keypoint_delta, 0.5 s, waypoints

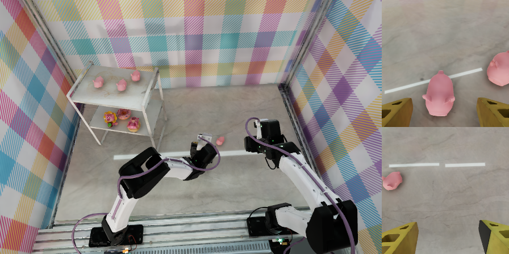R 272 828 486, -4 78 63, 100 0 7, 57. L 60 935 528, 16 51 85, 98 2 -20, 56. Camera 977, 0 83 56, 100 0 0

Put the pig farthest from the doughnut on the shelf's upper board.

R500500500496501499504501500 L501526526508502496500501501
